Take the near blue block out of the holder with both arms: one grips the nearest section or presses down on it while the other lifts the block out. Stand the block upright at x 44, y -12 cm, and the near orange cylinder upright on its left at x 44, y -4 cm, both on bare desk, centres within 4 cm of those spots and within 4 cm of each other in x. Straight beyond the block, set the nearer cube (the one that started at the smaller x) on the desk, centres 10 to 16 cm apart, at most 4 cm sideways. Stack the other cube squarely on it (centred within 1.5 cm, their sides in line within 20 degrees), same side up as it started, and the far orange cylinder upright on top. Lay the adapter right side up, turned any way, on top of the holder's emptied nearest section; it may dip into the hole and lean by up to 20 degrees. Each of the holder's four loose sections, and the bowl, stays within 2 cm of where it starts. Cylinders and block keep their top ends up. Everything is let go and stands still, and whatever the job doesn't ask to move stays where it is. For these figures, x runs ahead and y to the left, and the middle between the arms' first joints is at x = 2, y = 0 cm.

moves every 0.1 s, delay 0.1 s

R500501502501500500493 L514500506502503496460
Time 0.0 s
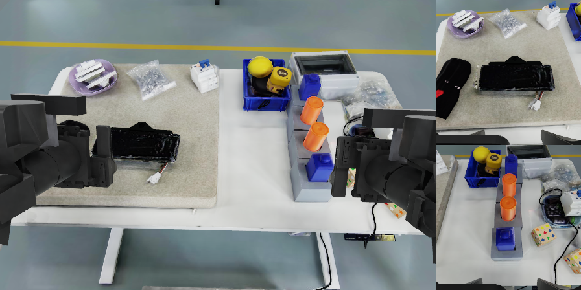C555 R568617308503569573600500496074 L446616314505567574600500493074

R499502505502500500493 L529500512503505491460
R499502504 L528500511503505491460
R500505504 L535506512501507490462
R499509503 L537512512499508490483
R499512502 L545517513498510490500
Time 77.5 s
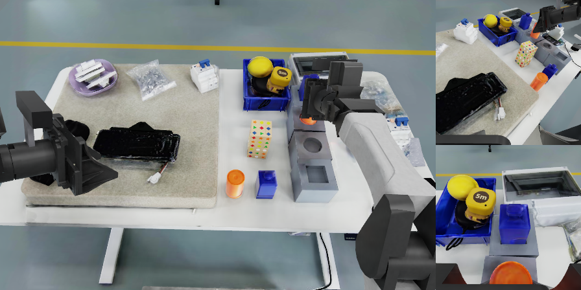C555 R570645376503561579600500496042 L450619316571547552567476430074

R501462495498502500490
R490457489500502500490
R479458482501501500490
R469471474
R461471469
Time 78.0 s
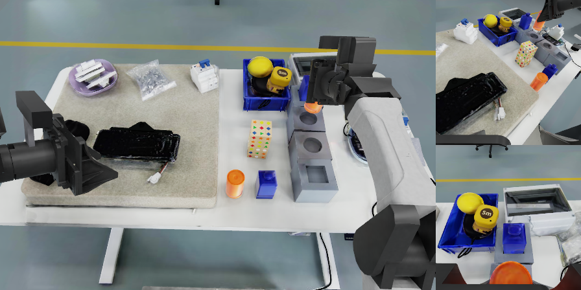C555 R569632376503560580600500496042 L450619316571547552567476430074

R459463468
R471465473502503500490
R474470477503505500490
R472478479503506500490
R467484479503507500490
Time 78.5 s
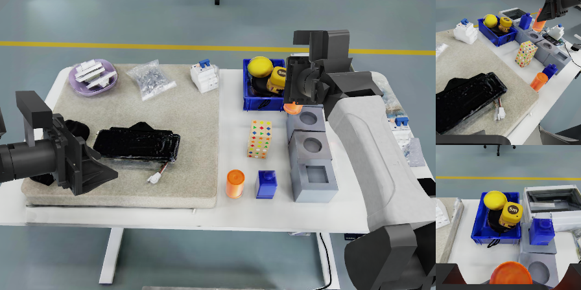C555 R552624369502560580600500498042 L450619316571547552567476430074

R474486483503506500490
R471488485504504501490
R472490487505503501490
R477489489506503501490
R481493491506503501490
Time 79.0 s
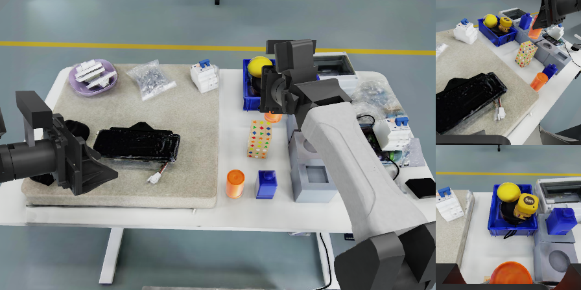C555 R538628364503562578600499498042 L450619316571547552567476430074

R483494493506502502490
R489492494507502502490
R495491496507503502490
R499489497507503502490
R500488497506503501490
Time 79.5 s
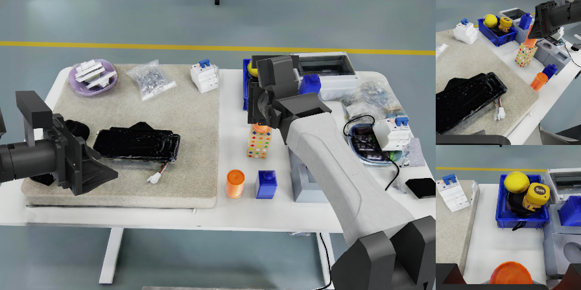C555 R534634362502563578600499498042 L450619316571547552567476430074

R500487497505503501490
R500490496504503501490
R500493495504502501490
R500496495503502500490
R500499493
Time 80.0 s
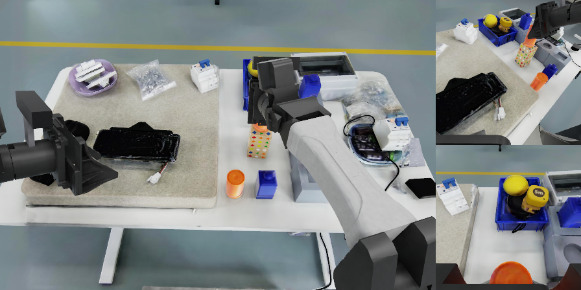C555 R534634363502561580600500497042 L450619316571547552567476430074

R500502493
R500502492
R500502492
R500502492
R500502492
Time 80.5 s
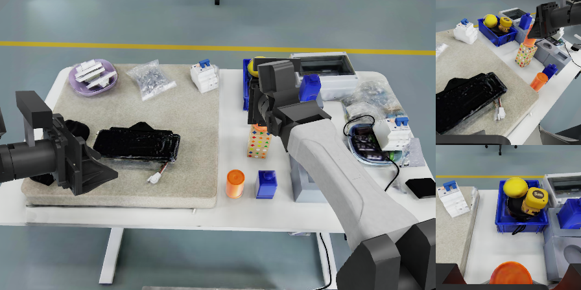C555 R534634363502559581600500497042 L450619316571547552567476430074

R500502491
R500502492
R500502492
R500502492
R500502492
R500502492
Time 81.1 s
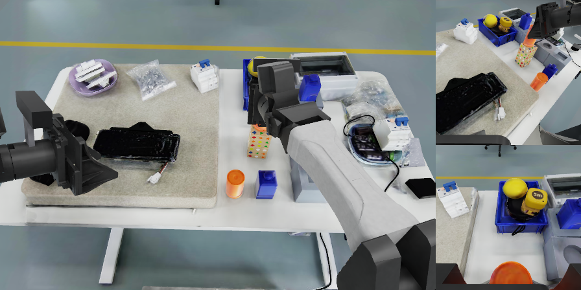C555 R534634363503558582600500497042 L450619316571547552567476430074

R500502492
R500502494
R501502495
R501502496
R501502496
R501502496
R501502496
R501502497
R501502497
R501502497
R500502497
R501502497
R501502497
R501502497
R501502497
R500502497
R501503497
R500503498
R501506497
R501507496497500499490
R501505497497500499522
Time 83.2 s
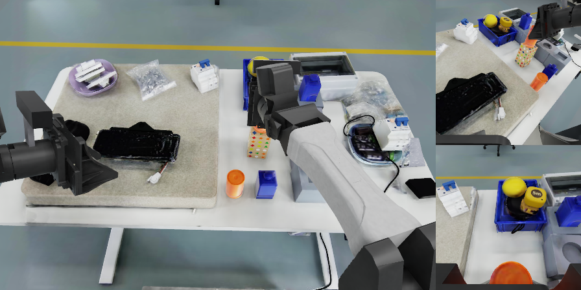C555 R534634362504558581600500496042 L450619316571547552567476430074

R500503498498500500522
R503498487495501499521
R504489478495503499500
R503469468498505501500
R501446462503507504500
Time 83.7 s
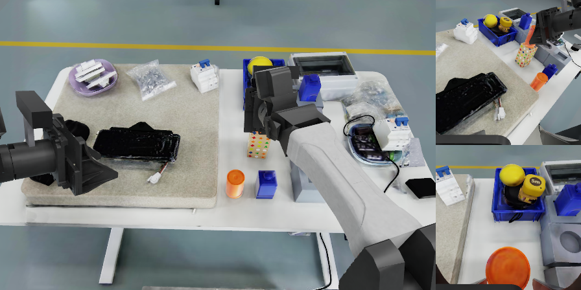C555 R535637355506566575600497494062 L450619316571547552567476430074

R505443461507511507500
R511451463508514509500
R523478468504516508513
R531500473500517506513
R534512476498516505506
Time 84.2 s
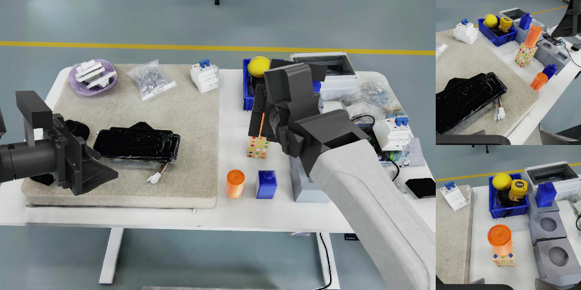C555 R538622338511563577598505482076 L450619316571547552567476430074

R527508486499512504500
R530502490501512505500
R532498493503513506500
R538501490503515506500
R530498495504512505500
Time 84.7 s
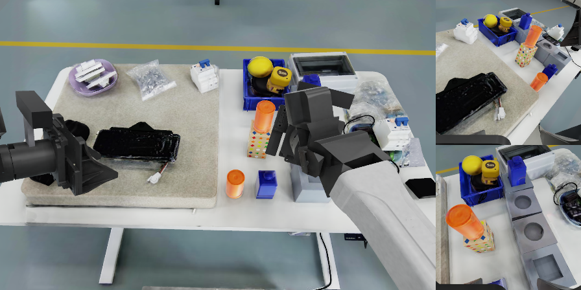C555 R549629330520568570594506467074 L450619316571547552567476430074

R530499497504512505500
R532500497504512505500
R539503495503514505500
R532499499504511505500
R530498502504511505500
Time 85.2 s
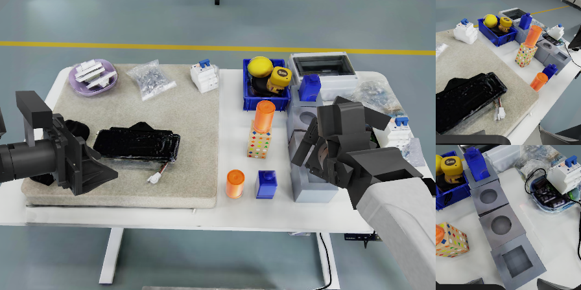C555 R563634324529572563587508451074 L450619316571547552567476430074

R531499502504511506500
R536502500504512507500
R530501501504510506500
R529500503504510506500
R530499505504510506500
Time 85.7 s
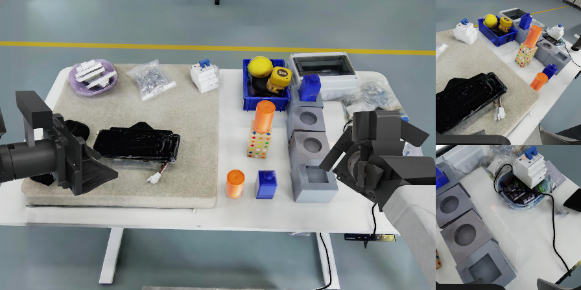C555 R578638319537575555576510436074 L450619316571547552567476430074

R536502503504512507500
R531502504503510506500
R531505504502510506500
R532507506501510506500
R538510506500512506500
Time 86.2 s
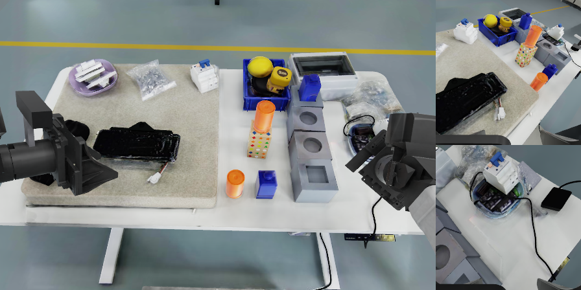C555 R590639317541577550566514426074 L450619316571547552567476430074

R533508507500510505500
R533504510501510505500
R535500512502510505500
R542500514502512505500
R536501512502511504500
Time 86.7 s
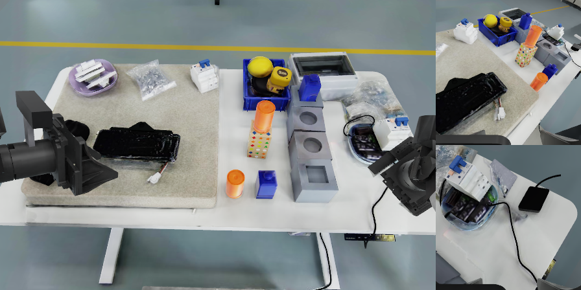C555 R604644315543581539552513416074 L450619316571547552567476430074

R536503512502511504500
R536504513501511505500
R543504515501513505500
R537503513502511504500
R536506514502511503500
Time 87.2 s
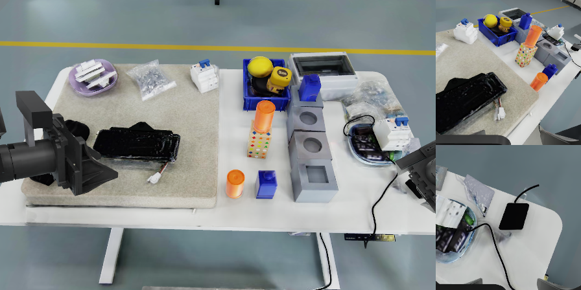C555 R621647316545585528535512407074 L450619316571547552567476430074

R534507517502510503500
R537508522503511503500
R535508520503510503500
R529510515503508502500
R522511514503506501500
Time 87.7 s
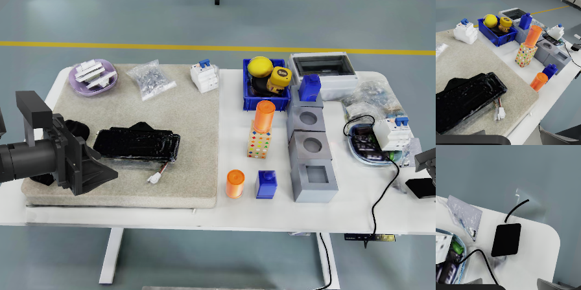C555 R631650320545586522524513404074 L450619316571547552567476430074

R517511514503504501500
R516510514503503500500
R517508514503503500500
R515504512504502499500
R515504512504502499500
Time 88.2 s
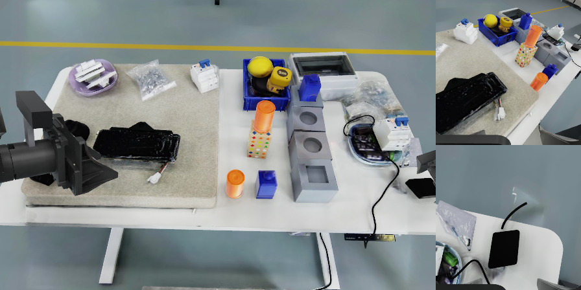C555 R634654321544588519519512403074 L450619316571547552567476430074

R513505511504501499500
R514508511503501499500
R514510511503501499500
R514508512504501499500
R513505512504501499500
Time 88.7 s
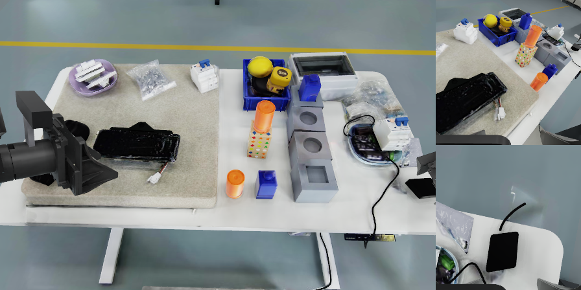C555 R634656321544588518519511402074 L450619316571547552567476430074

R513502512505501498500
R512502512505501498500
R512502512505501498500
R512502512504501499500
R512502511504501499500
R511502511504501499500
R511502511504501499500
R511502511504501499500
R511502511504501499500
R511502511504501499500
R511502511504501499500
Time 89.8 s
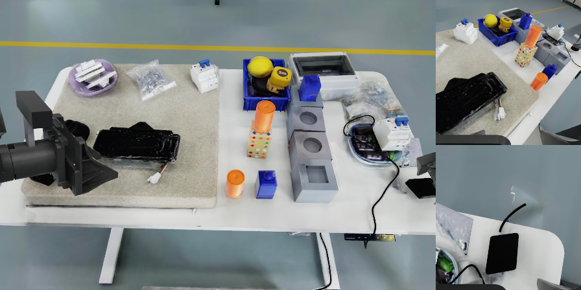C555 R635657321544588518519511402074 L450619316571547552567476430074

R510501510504500499500
R507499508504500499500
R504496507503500499500
R502496506
R501497505
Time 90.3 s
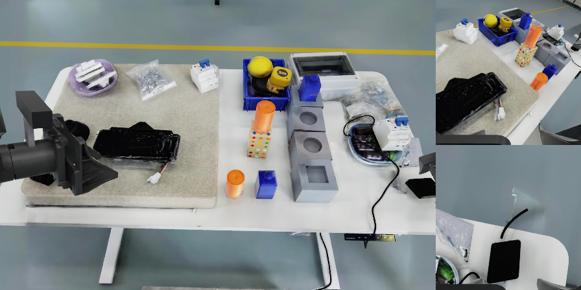C555 R638658322544587519517513402074 L450619316571547552567476430074

R500498503
R500499503
R500499503
R500499503
R500499503
R499499503
R500499503
R498504507502500499500
R497508512504500498500
R500515512503500498500
R502522508
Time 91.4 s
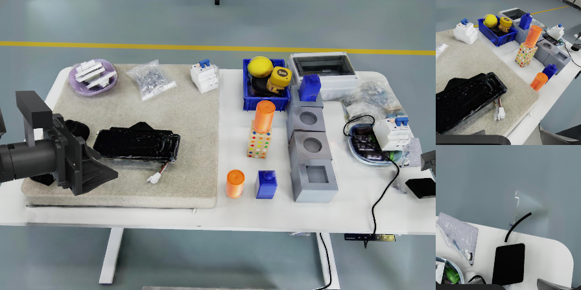C555 R639658325546586522517516403074 L450619316571547552567476430074

R503525506
R504525504
R504523502498500501500
R504520501
R503517501
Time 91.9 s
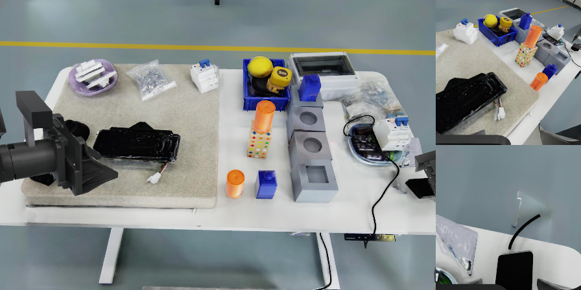C555 R640665327546586522517516403074 L450619316571547552567476430074

R504513501
R504509500
R504508500
R503508499
R502509498
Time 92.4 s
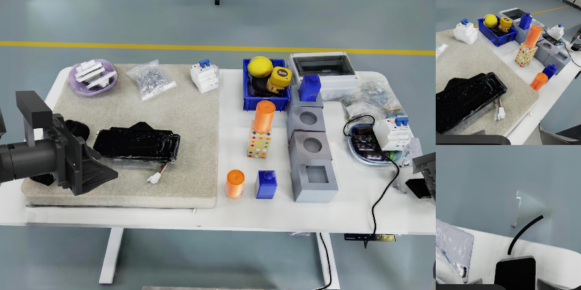C555 R642668328546586522516516403074 L450619316571547552567476430074

R500509498498499501460
R500508497498499501460
R499507497498499501460
R499506496498499501460
R499506496498499501460
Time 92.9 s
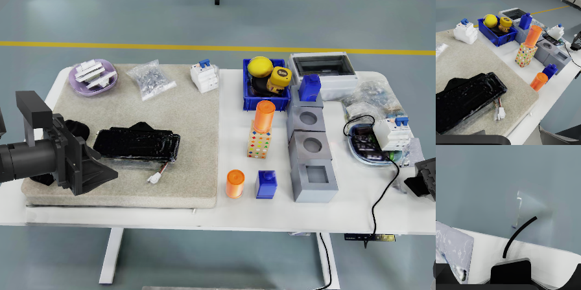C555 R642669328546586522516517403050 L450619316571547552567476430074

R499506496497499501460
R496497492495499502490
R493488487493499503490
R489476487494498503490
R487466490496498502490
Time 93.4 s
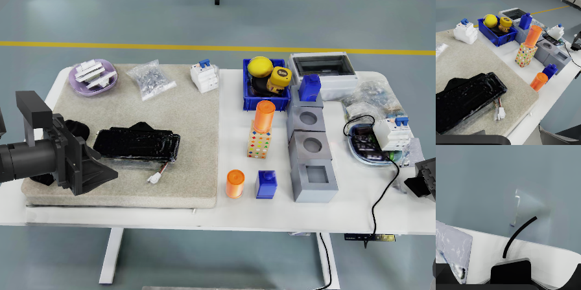C555 R641667327544587520516514402050 L450619316571547552567476430074

R473458494498496500490
R458450496499495500490
R449448498500493499490
R448447500502494498490
R454451498503495497490
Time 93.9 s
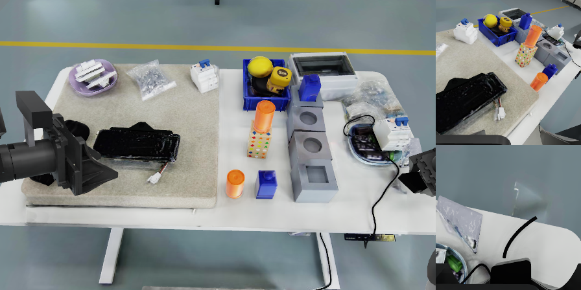C555 R630658328541589519521511403050 L450619316571547552567476430074

R472464493502498497490
R473471491500499497490
R469475490499499497490
R462474490498498497490
R467475491500498498490
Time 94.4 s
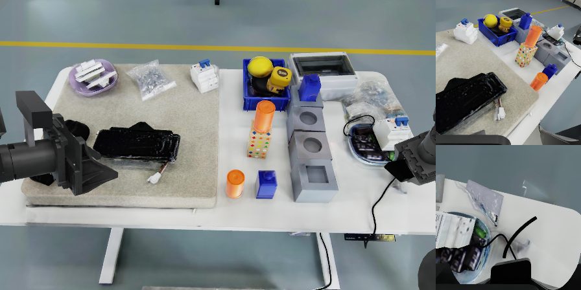C555 R618649330541588523526513404049 L450619316571547552567476430074

R466473492501497498490
R467473492502498497490
R462474491501498497490
R471478491501499497490
R467480492501498497490
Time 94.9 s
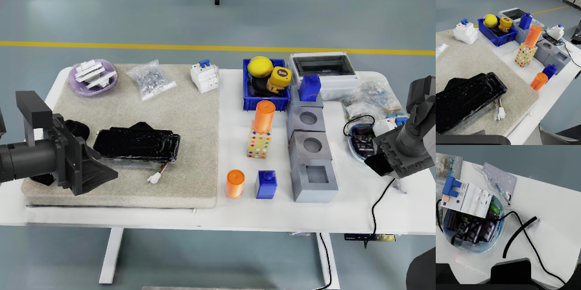C555 R603644331539588526532513406049 L450619316571547552567476430074

R467480492502498497490
R462480492502497497490
R471481492502498497490
R469483493503497497490
R468486493503498497490
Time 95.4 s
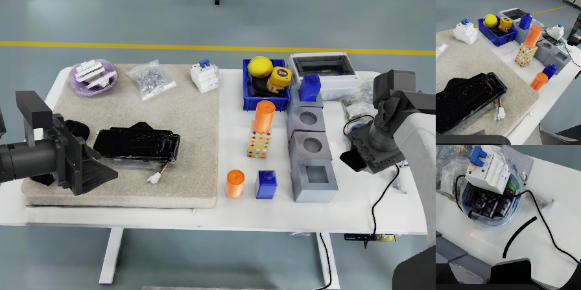C555 R587641333537588530539514409049 L450619316571547552567476430074

R465488494503497497490
R461492497504496497490
R462495497504495498490
R476495496504497498490
R487498497504499497490
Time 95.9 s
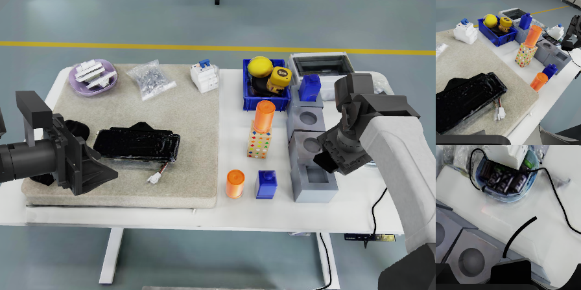C555 R571645333535588531546513412049 L450619316571547552567476430074

R493499497505499497490
R497498497505500497490
R500497497505500497490
R500494499506500497490
R500494499505500498490
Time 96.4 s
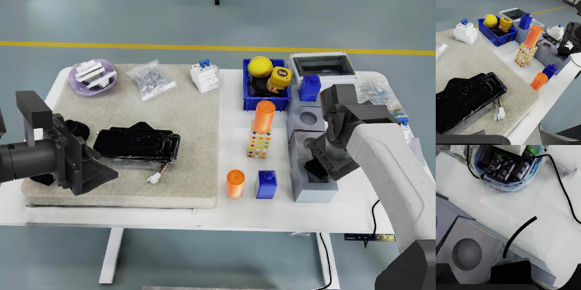C555 R570649332535588531546512412049 L450619316571547552567476430074

R500497497504500498490
R500500497503500498490
R500501495
R500504494
R500506493499500498490
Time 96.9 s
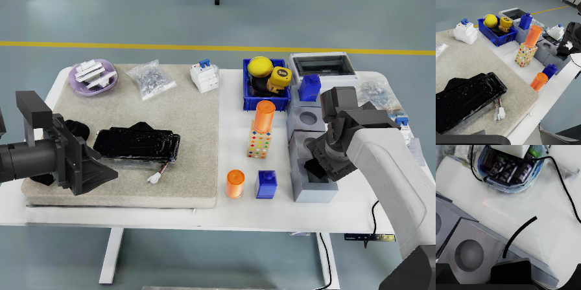C555 R570649333536587534546515413049 L450619316571547552567476430074

R500506492
R500506492
R500505492
R500506492
R500506492
R500506492
R500505492
R500505492
R500505492
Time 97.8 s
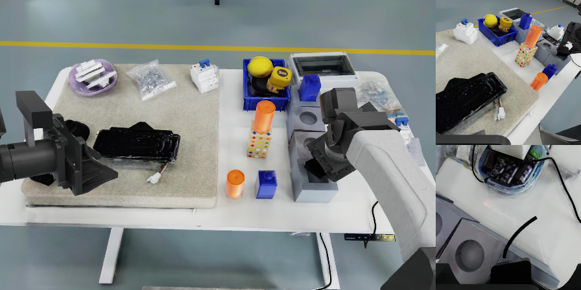C555 R570650333537586535546516413049 L450619316571547552567476430074

R500505492
R500505492
R500502496497500499522
R500498500497500500522
R497491491495501499521
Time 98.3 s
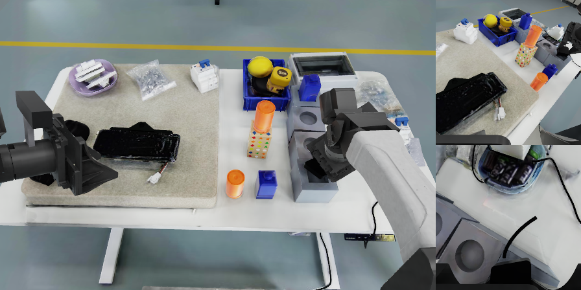C555 R570650333537586535546515413058 L450619316571547552567476430074

R494482483494501499500
R490471478495501499500
R487463475496500499500
R489453481499500499505
R491446486502500499505
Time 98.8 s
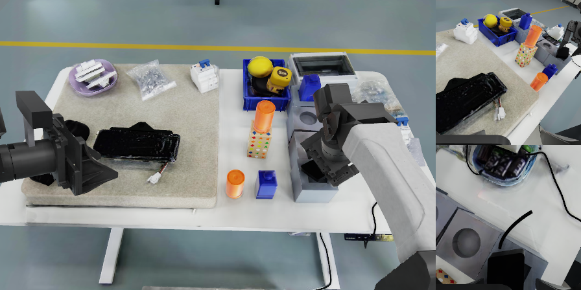C555 R566645328536589528546509412070 L450619316571547552567476430074

R494445493505500499500
R496451496506500499500
R498468494503500498500
R500482493
R501491493
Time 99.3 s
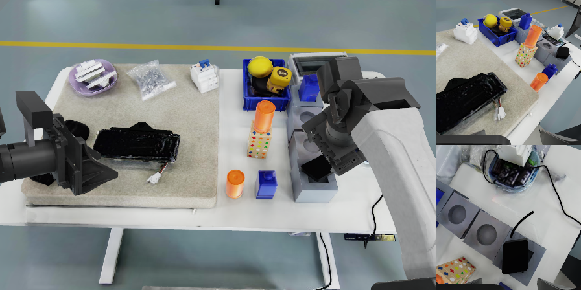C555 R563630329536587534547515413074 L450619316571547552567476430074

R502493494
R502493497
R502492498
R501492499
R501492499
R502492499
R501492499
R501492499
R501492499
R501492499
R501492499
R501492499
R501492499
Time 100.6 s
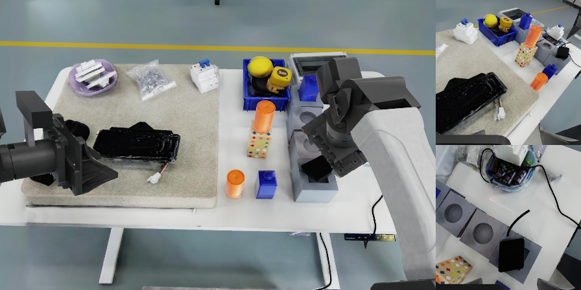C555 R563630327537587532547513412074 L450619316571547552567476430074

R501493499
R501493500
R501494500
R501494500
R500495500
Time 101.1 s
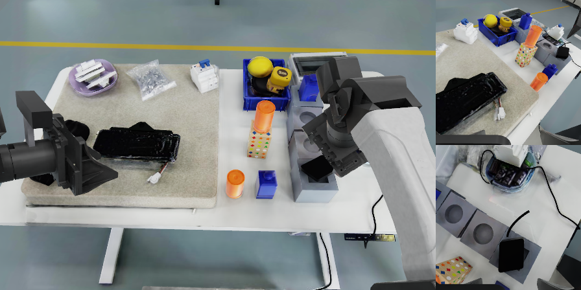C555 R563629327537587532547513412074 L450619316571547552567476430074

R500495499
R500495499
R500495500
R500495500
R501495500
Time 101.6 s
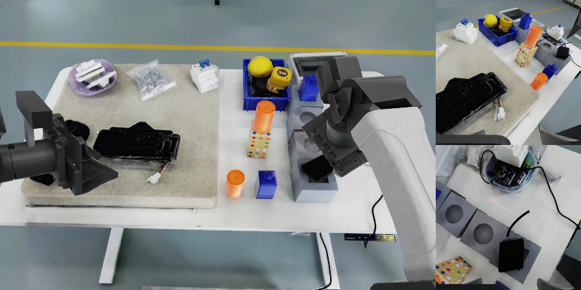C555 R563629327537587533547513412074 L450619316571547552567476430074

R501495500
R500496499
R500496499
R500496499
R501496499
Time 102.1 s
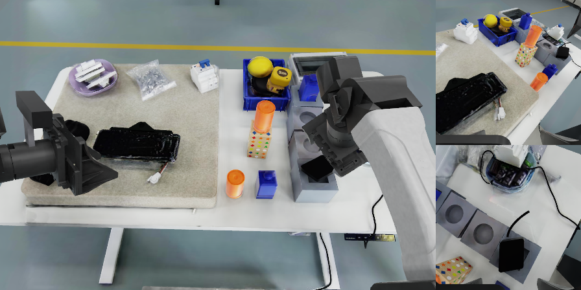C555 R563629327537587533547513412074 L450619316571547552567476430074

R501496499
R500496499
R500496499
R500496499
done
